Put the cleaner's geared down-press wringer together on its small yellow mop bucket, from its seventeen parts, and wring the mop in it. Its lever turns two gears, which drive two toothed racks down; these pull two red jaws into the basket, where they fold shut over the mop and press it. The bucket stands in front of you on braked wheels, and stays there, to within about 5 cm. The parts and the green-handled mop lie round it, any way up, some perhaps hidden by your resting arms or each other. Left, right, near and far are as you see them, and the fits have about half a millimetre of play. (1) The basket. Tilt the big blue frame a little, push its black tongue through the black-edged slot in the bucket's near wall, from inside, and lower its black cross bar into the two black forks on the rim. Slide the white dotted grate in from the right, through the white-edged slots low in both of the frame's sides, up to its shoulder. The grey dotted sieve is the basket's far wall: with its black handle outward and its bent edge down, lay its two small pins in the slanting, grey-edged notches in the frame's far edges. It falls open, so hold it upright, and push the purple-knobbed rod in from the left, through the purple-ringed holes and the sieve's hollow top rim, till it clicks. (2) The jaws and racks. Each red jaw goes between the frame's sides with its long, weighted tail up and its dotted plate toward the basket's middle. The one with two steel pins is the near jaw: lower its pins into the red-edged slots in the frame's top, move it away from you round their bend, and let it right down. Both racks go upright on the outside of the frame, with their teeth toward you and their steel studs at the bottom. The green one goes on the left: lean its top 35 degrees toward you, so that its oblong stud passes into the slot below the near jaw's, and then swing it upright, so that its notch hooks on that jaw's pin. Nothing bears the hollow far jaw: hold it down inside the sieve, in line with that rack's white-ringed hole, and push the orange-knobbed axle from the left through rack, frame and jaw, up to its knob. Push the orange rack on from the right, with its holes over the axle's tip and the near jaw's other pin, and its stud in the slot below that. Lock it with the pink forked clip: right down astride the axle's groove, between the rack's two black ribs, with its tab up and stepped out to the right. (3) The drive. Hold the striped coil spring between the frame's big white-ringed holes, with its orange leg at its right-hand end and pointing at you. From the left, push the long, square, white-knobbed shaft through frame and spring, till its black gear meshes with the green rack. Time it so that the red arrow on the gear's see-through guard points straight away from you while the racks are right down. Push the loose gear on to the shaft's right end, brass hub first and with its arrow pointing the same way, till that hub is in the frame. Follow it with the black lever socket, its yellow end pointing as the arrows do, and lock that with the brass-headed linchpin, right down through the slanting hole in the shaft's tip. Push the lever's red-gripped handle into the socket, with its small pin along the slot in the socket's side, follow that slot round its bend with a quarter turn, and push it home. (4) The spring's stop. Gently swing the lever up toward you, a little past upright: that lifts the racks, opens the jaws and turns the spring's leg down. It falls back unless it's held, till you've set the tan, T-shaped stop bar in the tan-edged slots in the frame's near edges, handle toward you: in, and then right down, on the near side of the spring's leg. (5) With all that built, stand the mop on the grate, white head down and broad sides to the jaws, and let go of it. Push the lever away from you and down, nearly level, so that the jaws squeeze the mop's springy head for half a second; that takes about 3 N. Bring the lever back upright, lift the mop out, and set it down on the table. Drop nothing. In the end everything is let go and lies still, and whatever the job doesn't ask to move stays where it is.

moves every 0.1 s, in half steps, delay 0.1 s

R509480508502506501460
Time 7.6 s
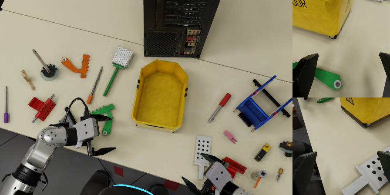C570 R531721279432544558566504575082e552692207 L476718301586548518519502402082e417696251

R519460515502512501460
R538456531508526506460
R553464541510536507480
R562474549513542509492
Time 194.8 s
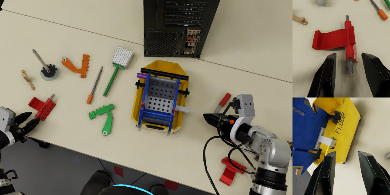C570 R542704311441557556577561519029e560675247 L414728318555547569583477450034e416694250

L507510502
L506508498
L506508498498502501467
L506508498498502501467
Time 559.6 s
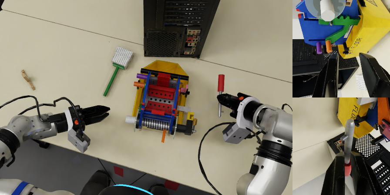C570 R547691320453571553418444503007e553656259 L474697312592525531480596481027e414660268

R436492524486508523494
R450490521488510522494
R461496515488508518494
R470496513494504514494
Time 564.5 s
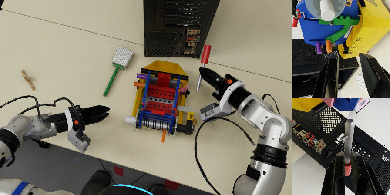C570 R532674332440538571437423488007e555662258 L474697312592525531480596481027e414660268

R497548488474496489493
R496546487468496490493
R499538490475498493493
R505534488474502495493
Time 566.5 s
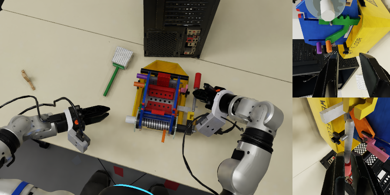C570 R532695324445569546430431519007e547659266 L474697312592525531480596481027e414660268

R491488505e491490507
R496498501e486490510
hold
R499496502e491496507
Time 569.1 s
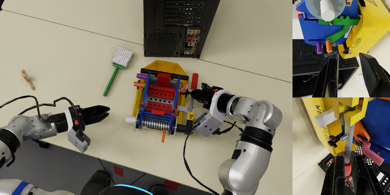C570 R530695323444570544431431520007e547659266 L474697312592525531480596481027e414660268

R493496490
R491490490
R487486489504498505494
R484486488502496506494
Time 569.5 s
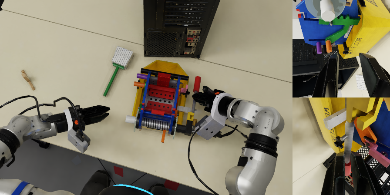C570 R532697322446571545430432522007e551661263 L474697312592525531480596481027e414660268

R482488488502494506494
R482492488500492506494
R482494488500492506494
R482496488500492506494
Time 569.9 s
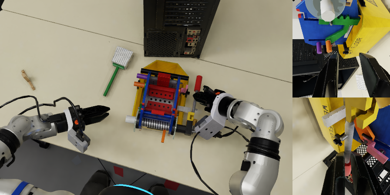C570 R532696322447571547430433523007e553662261 L474697312592525531480596481027e414660268

R482494488500492506494
R482494488500492506494
R482494488500490508494
R482496488500490508494
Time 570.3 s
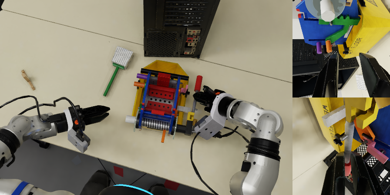C570 R532695322448571547430433523007e553662261 L474697312592525531480596481027e414660268

R484498488498490507494
R484498488497492505494
R486498487499492502494
R487498489499492504494
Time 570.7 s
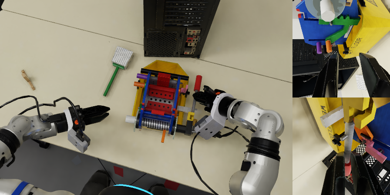C570 R532695322447570547431432523007e553662261 L474697312592525531480596481027e414660268

R485498490499492504494
R487498491499492504494
R487498491499492504494
R487498491499492504494
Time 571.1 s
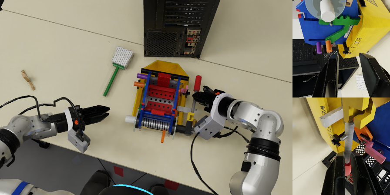C570 R531695322446570547431432523007e553662261 L474697312592525531480596481027e414660268

R487498491499494502494
R487498491499494502494
R487498491499492504494
R487498491500492506494
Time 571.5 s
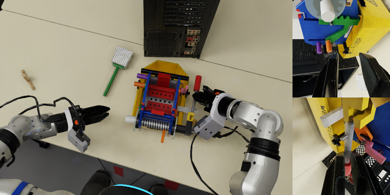C570 R531695322447570547430432523007e553662261 L474697312592525531480596481027e414660268

R489500491499494502494
R489500491499494502494
R489500491499494504494
R489500491499494504494
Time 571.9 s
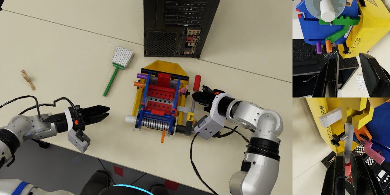C570 R531695322446570547430432522007e553662261 L474697312592525531480596481027e414660268

R489500491499494504494
R489500491499494502494
R489500491497494505494
R489498491497494505494
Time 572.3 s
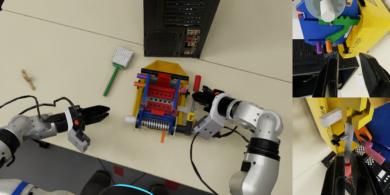C570 R531695322447570547430432522007e553662261 L474697312592525531480596481027e414660268

R489500491499494504494
R489498491499492504494
R489498491499492504494
R491500490499494502494
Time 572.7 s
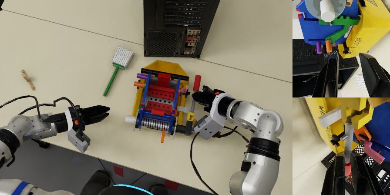C570 R531695322446570547431431522007e553662261 L474697312592525531480596481027e414660268

R491500490499494502494
R489500491499494502494
R489500491499494504494
R489500491499494504494
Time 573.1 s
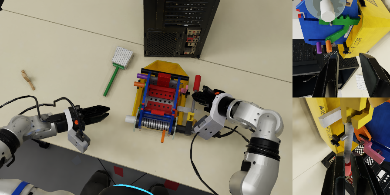C570 R531695322446570547430432522007e552662261 L474697312592525531480596481027e414660268

R490500494499494504494
R491500498497494505494
R494502502497494503494
R497504505
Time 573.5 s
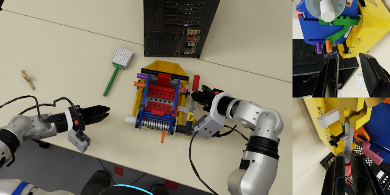C570 R530695322444569545431430520007e551662262 L474697312592525531480596481027e414660268

R510506512
R513506515
R513506511
R516508506
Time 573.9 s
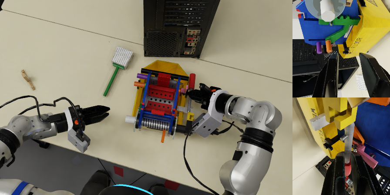C570 R528694323441568543432429519007e547659266 L474697312592525531480596481027e414660268

R515506502
R511504503
R507502504
R509502504
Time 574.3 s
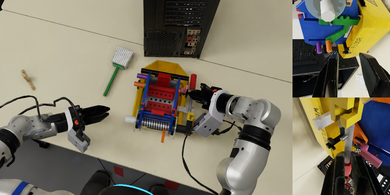C570 R529695323442569543432430520007e545658267 L474697312592525531480596481027e414660268

R507500504
R505498503
hold
Re507504496
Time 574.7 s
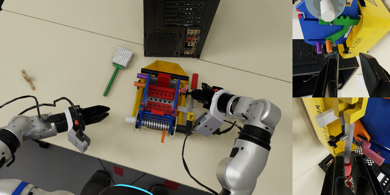C570 R530695324443569544431430520007e545658267 L474697312592525531480596481027e414660268

Re507504496
Re509504495
Re509504493
Re510504493
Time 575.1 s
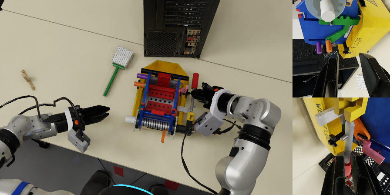C570 R530695324443570544431431520007e545658267 L474697312592525531480596481027e414660268

Re510506493
Re510504493
Re510504493
Re510504493
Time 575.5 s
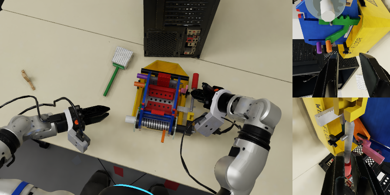C570 R530695324443569544431430521007e544658267 L474697312592525531480596481027e414660268

Re510504493
Re510504493
Re510502493
Re510502493
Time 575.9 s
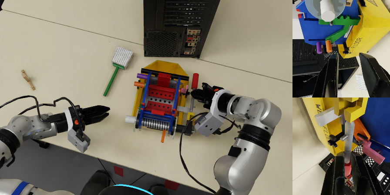C570 R530695324443569544431430521007e544658268 L474697312592525531480596481027e414660268

Re510502493
Re510502493
Re510502493
Re510502493
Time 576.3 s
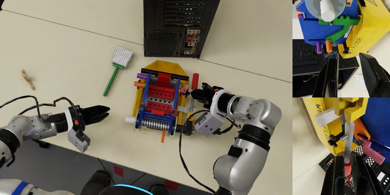C570 R530695324443569544431430521007e544658268 L474697312592525531480596481027e414660268

Re510502493
Re510502493
Re510502493
Re510500493
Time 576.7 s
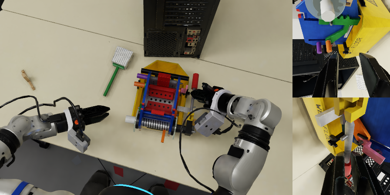C570 R530695324443569544431430521007e544658268 L474697312592525531480596481027e414660268

Re510500493
Re510500493
Re510500493
Re510500493
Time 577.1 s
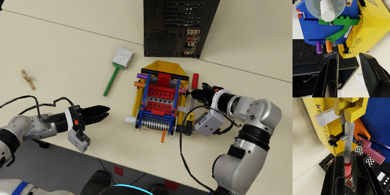C570 R530695324443569544431430521007e544658268 L474697312592525531480596481027e414660268

Re510500493
Re510500493
Re510500493
Re510500493
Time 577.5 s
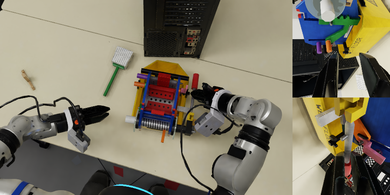C570 R530695324443569544431430521007e545659268 L474697312592525531480596481027e414660268

R498500499502502499493
R499500496
R495494497
R496488501505502503493
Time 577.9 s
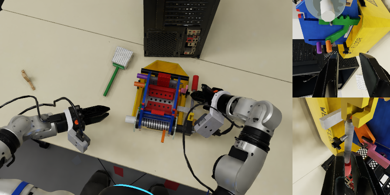C570 R530697323444571543431431522007e546660267 L474697312592525531480596481027e414660268

R495490497
R498492492
R497490490
R497488490
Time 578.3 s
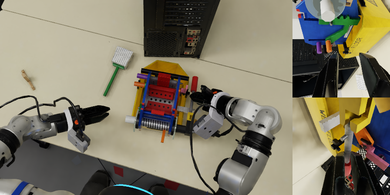C570 R530697322444571543431431522007e548665265 L474697312592525531480596481027e414660268

R495486489e519534480
R494488485e521528478
R489492484502494499494
R490498486500492500494
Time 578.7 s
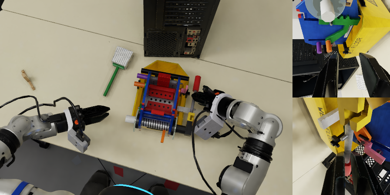C570 R531695322446570547432431524007e550670263 L474697312592525531480596481027e414660268

R493498490500494500494
R493500491501494502494
R493498491502494501494
R495500491502494501494
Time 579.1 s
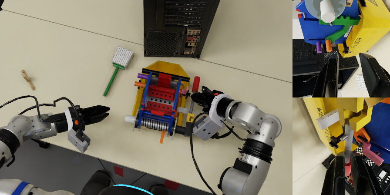C570 R530695321446570547432431524007e551670262 L474697312592525531480596481027e414660268

R495500491502494499494
R495498491500494500494
R497500490500494500494
R495500491501494502494
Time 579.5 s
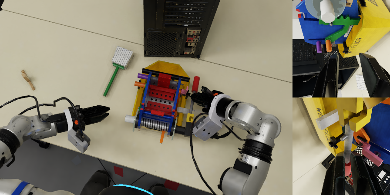C570 R530695321446570547432431524007e551671262 L474697312592525531480596481027e414660268

R495500491502494499494
R495500491502494499494
R495498491500494500494
R497498490501494502494
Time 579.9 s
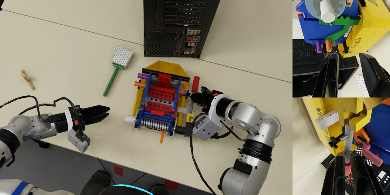C570 R530695321446570547432431524007e551671262 L474697312592525531480596481027e414660268

R497500490501494502494
R495500491502492499494
R497500490502494499494
R497500490
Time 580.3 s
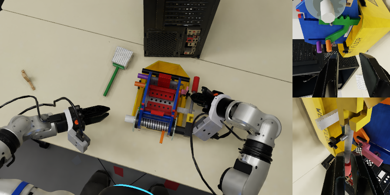C570 R530695321445569547432430523007e551671262 L474697312592525531480596481027e414660268

R495498491
R496498493500494500494
R496498493500494500494
R497502490500494500494
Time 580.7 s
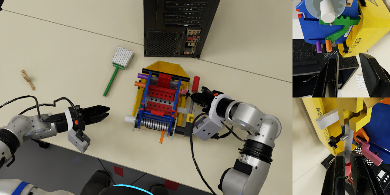C570 R530695321445569547432431523007e551671262 L474697312592525531480596481027e414660268

R495502491500494500494
R495502491500494500494
R495502491500494500494
R495500491500494500494
R497502497500494500494
R496502501500494500494
R499504502
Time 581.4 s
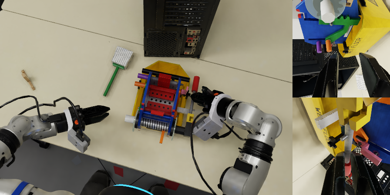C570 R530695321444569546432430522007e551669262 L474697312592525531480596481027e414660268

R506506507
R509506510
R513512509
R511516503
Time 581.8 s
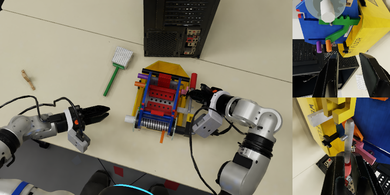C570 R529694323442568546432429519007e549665265 L474697312592525531480596481027e414660268

R510514499
R508510498
R506506498
R504506499
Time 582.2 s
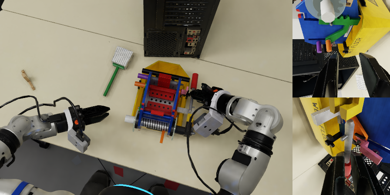C570 R530695323443569545432430521007e548663266 L474697312592525531480596481027e414660268

R503506497
R504504499
hold
R498496501
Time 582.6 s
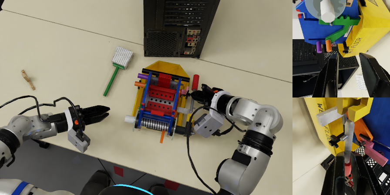C570 R530696323444570545431431522007e548663266 L474697312592525531480596481027e414660268

hold
hold
hold
hold
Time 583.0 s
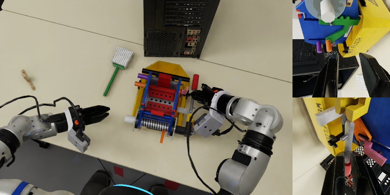C570 R530696323444570545431431522007e548663265 L474697312592525531480596481027e414660268

hold
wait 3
R503500495500504500494
R504500491502508499494
R498494494504506501494
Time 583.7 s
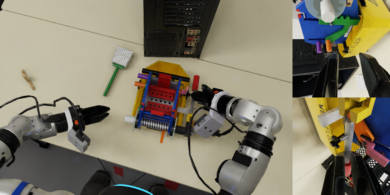C570 R531698322446572544430432524007e548665265 L474697312592525531480596481027e414660268

R492478502507502504494
R495478504
R498492494
R495492491
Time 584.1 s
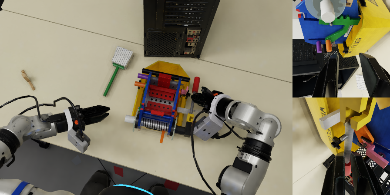C570 R530696321446571546431432524007e550671262 L474697312592525531480596481027e414660268

R497492490
R494492487
R491496484e516502483
R488498487502492499494e513498486
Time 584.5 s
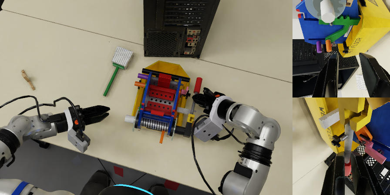C570 R531695321448570549432431526007e552673260 L474697312592525531480596481027e414660268

R487502491500492500494
R488504493500492500494
R490502493500492500494
R490502493500492500494
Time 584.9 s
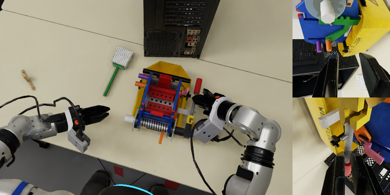C570 R531695320448570549432431526007e553673259 L474697312592525531480596481027e414660268

R490502493500492500494
R490500493501492502494
R490500493501492502494
R490500493500492500494
R490500493500492500494
R490502493500492500494
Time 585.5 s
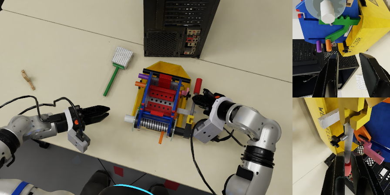C570 R531695320448570549432431526007e553673259 L474697312592525531480596481027e414660268

R490500493502492499494
R490500494502494499494
R490502494502494499494
R490502493501492502494
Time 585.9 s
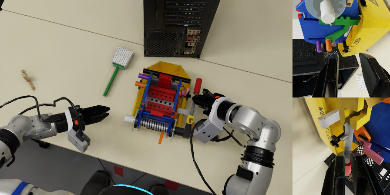C570 R531695320448570549432432526007e553673259 L474697312592525531480596481027e414660268

R491500492501492502494
R491500492501492502494
R490500494500492500494
R490500494500492500494
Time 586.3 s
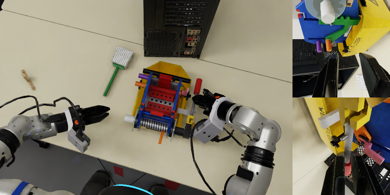C570 R531695320448570549432431526007e553673259 L474697312592525531480596481027e414660268

R490502493500492500494
R490504493500494500494
R490504493500494500494
R490502493500494500494
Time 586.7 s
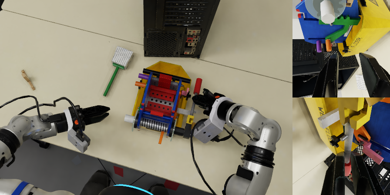C570 R531695320448570549432431526007e553672259 L474697312592525531480596481027e414660268

R490502493501492502494
R490502493501492502494
R490504493501492502494
R490504493502492499494
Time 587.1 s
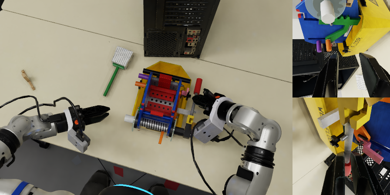C570 R531695320447570549433431526007e553673259 L474697312592525531480596481027e414660268

R490504494502492499494
R490502494502492499494
R492502494500492500494
R492502494500494500494
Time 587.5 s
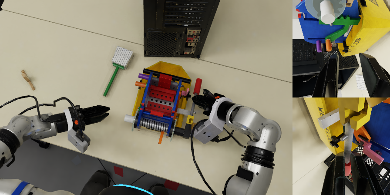C570 R531695320447569549433431526007e554673258 L474697312592525531480596481027e414660268

R490502494499494498494
R490502494499494498494
R492502494500494500494
R490502494501492502494
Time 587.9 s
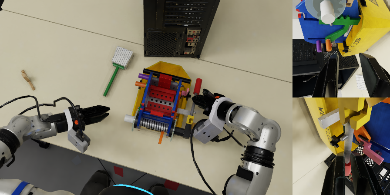C570 R531695320448570549432431526007e553673259 L474697312592525531480596481027e414660268

R490502494501492502494
R492502494500494500494
R492502494501494498494
R490502494501494498494
